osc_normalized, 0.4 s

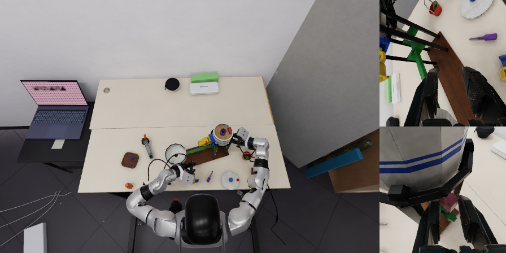R 412 -174 165, 44 78 -44, 87 -49 1, 23. L 257 23 149, 33 -75 -57, -69 21 -69, 30. Camera 20 39 1116, 44 0 -90, -2 -100 -1

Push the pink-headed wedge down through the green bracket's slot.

[0.004, 0.003, -0.069, 0.002, -0.001, 0.000, 0.74, 0.000, 0.000, 0.000, 0.000, 0.000, 0.000, 0.26]
